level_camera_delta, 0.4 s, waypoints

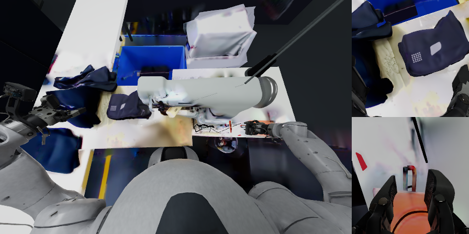R 538 707 102, -34 91 25, 9 -23 97, 41. L -439 420 159, 27 56 78, 95 -1 -32, 121. Camera 746, 3 97 23, 100 -3 0

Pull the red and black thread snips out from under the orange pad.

R498526502496501497499
